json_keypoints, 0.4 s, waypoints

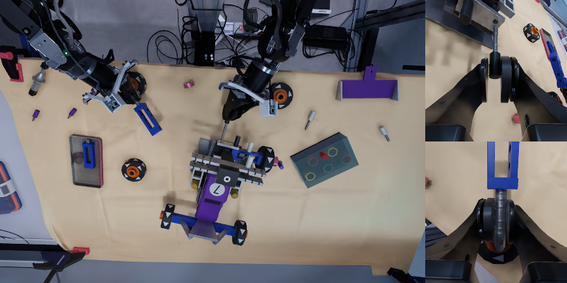R 226 -206 67, 59 39 -71, 57 -82 2, 12. L 261 44 93, 86 -43 -26, -18 -75 63, 11. Camera 120 12 679, 34 -2 -94, -2 100 -2
{"right": {"points": [154.9, -252.7, 151.5, 216.5, -192.4, 66.5, 234.8, -218.6, 67.3]}, "left": {"points": [157.9, 96.0, 125.0, 258.6, 32.4, 103.2, 264.3, 56.0, 83.4]}}

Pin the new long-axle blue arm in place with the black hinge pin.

{"right": {"points": [250.5, -192.7, 125.4, 294.3, -105.9, 54.3, 311.8, -115.4, 56.3]}, "left": {"points": [157.7, 96.0, 124.6, 259.5, 36.7, 99.4, 263.1, 51.7, 86.7]}}
